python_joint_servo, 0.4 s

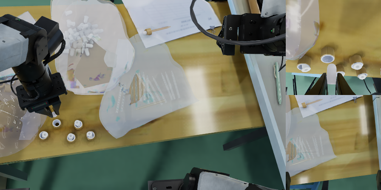R joints -13 78 98 -84 -5 -12, 278 -299 314, 46 -1 -89, 1 -100 2, 98. L joints -25 102 66 -66 17 -44, 216 94 65, -29 -19 -94, 36 -93 8, 13. Camera -1 -6 719, 36 -18 -91, -7 -98 17
right.servo_j([-0.223, 1.361, 1.718, -1.461, -0.085, -0.212])
right.gripper.move(0.098)
left.servo_j([-0.441, 1.775, 1.156, -1.150, 0.304, -0.763])
left.gripper.move(0.013)

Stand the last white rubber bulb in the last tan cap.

left.servo_j([-0.443, 1.775, 1.183, -1.200, 0.348, -0.755])
left.gripper.move(0.008)
